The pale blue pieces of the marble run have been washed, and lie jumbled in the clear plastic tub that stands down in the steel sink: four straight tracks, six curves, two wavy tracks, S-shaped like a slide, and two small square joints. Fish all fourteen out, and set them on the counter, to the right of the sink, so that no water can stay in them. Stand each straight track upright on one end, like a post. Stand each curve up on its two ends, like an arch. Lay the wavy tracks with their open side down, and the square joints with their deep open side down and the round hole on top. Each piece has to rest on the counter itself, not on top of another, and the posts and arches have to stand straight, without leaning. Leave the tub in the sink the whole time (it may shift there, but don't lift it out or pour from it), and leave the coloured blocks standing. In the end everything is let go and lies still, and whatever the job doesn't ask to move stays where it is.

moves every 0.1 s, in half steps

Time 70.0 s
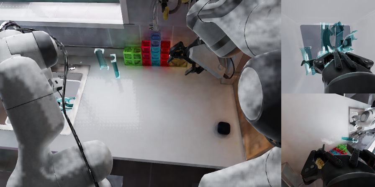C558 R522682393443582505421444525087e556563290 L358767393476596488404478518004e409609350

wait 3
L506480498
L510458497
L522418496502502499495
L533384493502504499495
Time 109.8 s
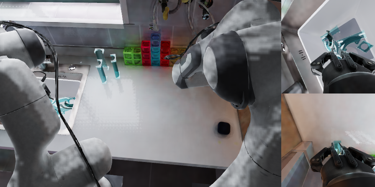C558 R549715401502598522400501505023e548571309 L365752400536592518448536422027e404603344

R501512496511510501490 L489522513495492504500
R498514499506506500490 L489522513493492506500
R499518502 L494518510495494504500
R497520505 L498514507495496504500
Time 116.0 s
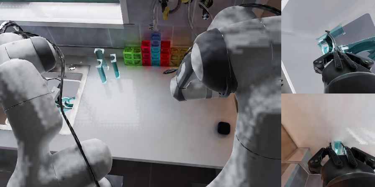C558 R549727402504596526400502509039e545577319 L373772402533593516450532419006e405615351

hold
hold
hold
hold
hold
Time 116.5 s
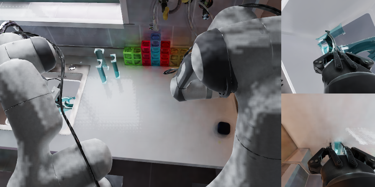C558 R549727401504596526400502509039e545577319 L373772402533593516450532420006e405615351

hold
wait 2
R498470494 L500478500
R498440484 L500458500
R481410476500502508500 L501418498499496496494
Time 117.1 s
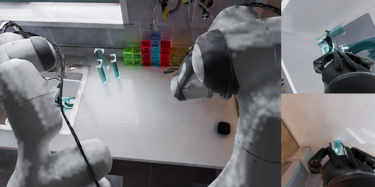C558 R549724401504596527400502509039e546575315 L373771403533593517450532420006e405614350

R463390471496502516500 L502378493498490494494
R438376470491504527500 L506358478496476485494
R419370471486504537500 L514350461495464474494
R410366475485502542500 L520360447491458467494
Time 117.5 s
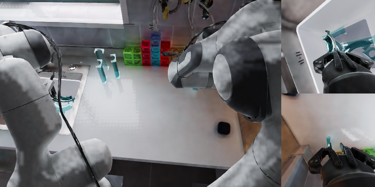C558 R540707397492597521401490513039e550567301 L371756404535591521460535415006e406605346

R409364480483500542500 L523370442492454465494
R420378487483500544500 L526380443490452463494
R428392493484500546500 L529386446489450461494
R443418497485502550500 L535390449487452460494
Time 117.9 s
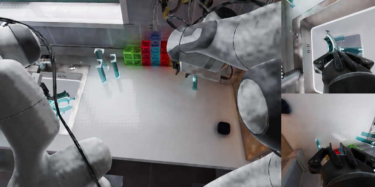C558 R528689393471595513406469517039e555563288 L371742398544586526485535408006e406594338

R453438503485504550500 L540392449485452461494
R467460509485506552500 L547396445479454462494
R477472515485506552500 L552398440475456461494
R489486520492504538500 L564404432469460465494
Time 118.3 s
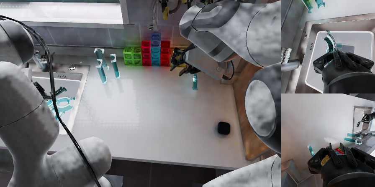C558 R522682390449586506418449525039e556562286 L375730392552581528510527404006e407587332

R497498526496502522500 L571410426464466467494
R497506528501500510500 L580420423461470472494
R495508526 L587428424459472474494
R495508526 L594436428458472475494
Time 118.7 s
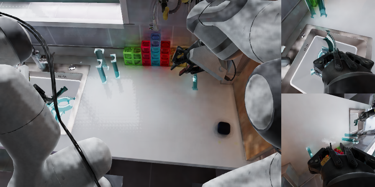C558 R522681390444583505421445526039e557563287 L383723383559578522527507404006e411581326

R497506526 L597440429458470475494
R498508523 L600442433458468475494
R500506516 L598442435460466476494
R503504510 L601444438460464476494
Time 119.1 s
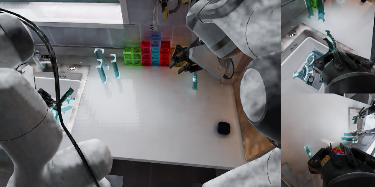C558 R521682393443582505421444525039e556563290 L395718375564575516540485410006e416576322

R503500503 L602444440460462476494
L603444444460462476494
R501496498 L603446446462462475494
R499496496 L602446451462460475494
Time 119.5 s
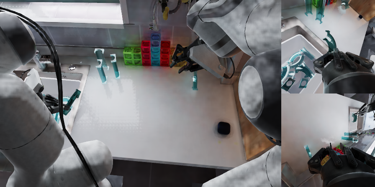C558 R522682394443582505421443525039e556563291 L407715369569571514552464423006e420572317

R499498496 L601448453462460475494
R499498496 L602448457462460475494
R499498496 L601450461464460475494
R499498496 L594452465466462476494
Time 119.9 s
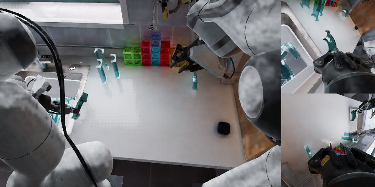C558 R522682394443582505421443525039e556563291 L420711363573567513560446441006e423568311

R499498496 L587456469471464477494
R499498496 L563462480481474483494
R499498496 L556466484483478484494
R501498496 L551468488484478486494
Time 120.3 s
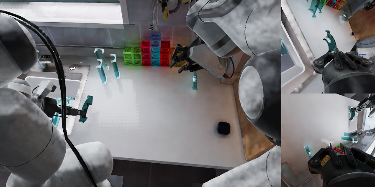C558 R522682394443582505421443525039e556563291 L427710360576563514562436455006e425567308

R501498496 L543470492486482487494
R501500496 L540476495489484489494
R501500496 L538480496491486490494
L532486497493488491494
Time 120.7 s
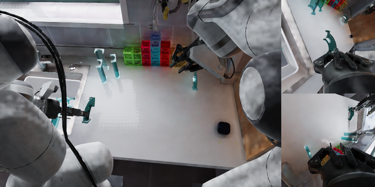C558 R522682393443582506422443525039e556563290 L431709358577562515562432461006e426566307

L527492499496492493494
L521498500496494495494
L517502501496494495494
L515508502496494495494
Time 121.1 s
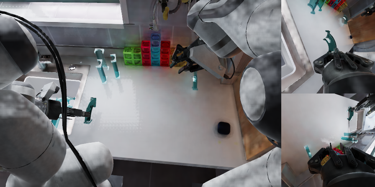C558 R522682393443582505422443525039e556563290 L432710358578561516562431463006e426566307

L513512503497496497494
L513510501
L511506503
L507502504
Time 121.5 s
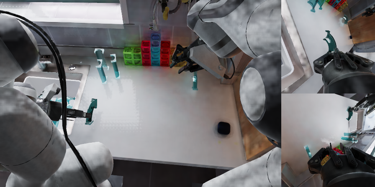C558 R522682393443582505422443525039e556563290 L433711358578560515561430464006e425567309

L506500507
L506500507
L506500507
L505500505
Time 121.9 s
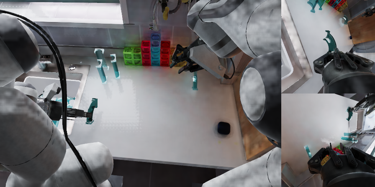C558 R522682393443582505422443525039e556563290 L433711358578560516561429464006e425567309

hold
hold
hold
L497500497
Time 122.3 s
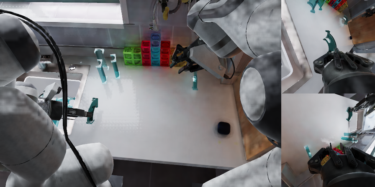C558 R522682393443582505422443525039e556563290 L434711359578560516561429465006e426567309

hold
hold
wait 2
L502508501
L504518505498500501494
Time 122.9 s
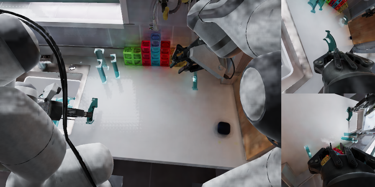C558 R522682393443582505422443525039e556563290 L433712359578560516562429465006e426567309

L503522503496500501494
L502526499
L500524500
L499522502
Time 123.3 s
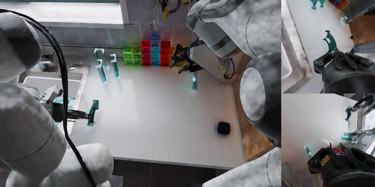C558 R522682393443582505422443525039e556563290 L434715358578561516562429466006e425568312

L498520507
L498520509
L498520509
L499520511
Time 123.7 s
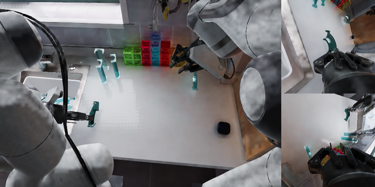C558 R522682393443582505422443525039e556563290 L434717357578561516562429466006e424569314

L499516511
L499512511
L498506509
L500504508
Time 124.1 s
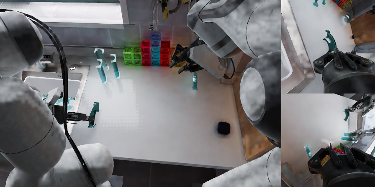C558 R522682393443582505422443525039e556563290 L434718357578561515562429466006e424570316

L500502508
L501502510
L500502508498500501514
L499502504498500499510
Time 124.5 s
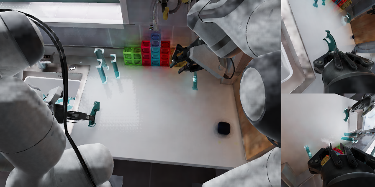C558 R522682393443582506422443525039e556563290 L434718358578561515562429465010e424571317

L499502502498498499510
hold
hold
hold
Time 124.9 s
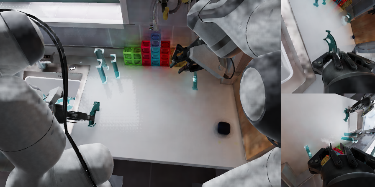C558 R522682393443582506422443525039e556563290 L434719358578561515562429466015e424571318

L498496501
L500496500
L502496499
L502496499
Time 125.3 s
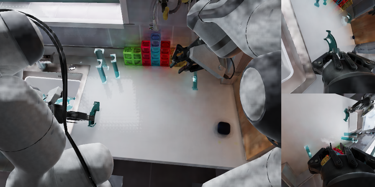C558 R522682393443582506422443525039e556563290 L433719358578561515562429467015e423571317

L502496499
L502496499
L502496499
L502496499
L502496499
L502496499
L502496499
L502496499
L502496499
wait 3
L474478495
L449458489
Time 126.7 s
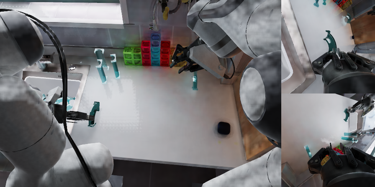C558 R522682393443582506422443525039e556563290 L433718358578560515561428467015e423571317

L423454486505512505500
L409460486509522510500
L411478487514534515540
L418496490515542517540
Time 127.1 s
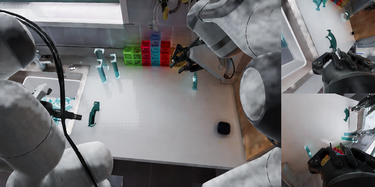C558 R522682393443582506422443525039e556563290 L420713356576564509561433458023e422569313

L425518498519548515540
L426532502523550514540
L422550511525550516531
L417564517528548517522
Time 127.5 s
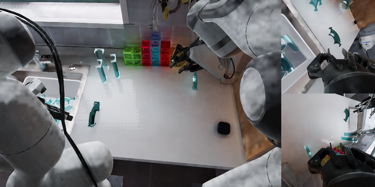C558 R522682393443582506422443525039e556563290 L410714358571570501555444438060e421571315

L415574524528546519512
L415582530529544521500
L418586533529542521500
L419586535529540521500
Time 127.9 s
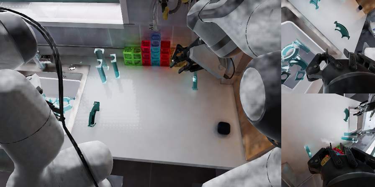C558 R522682393443582506422443525039e556563290 L399721362564577498547459421067e417575322

L420588539529540521500
L420588541531538520500
L423588544531536520500
L424588548531534520500
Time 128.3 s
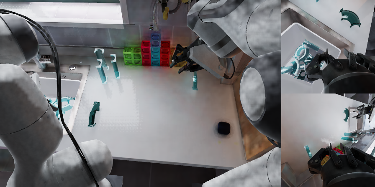C558 R522682393443582506422443525039e556563290 L389730368556583499535475410067e414581328

L426588548529534521500
L427588550529536521500
L429588549529538521500
L429590551529540523500
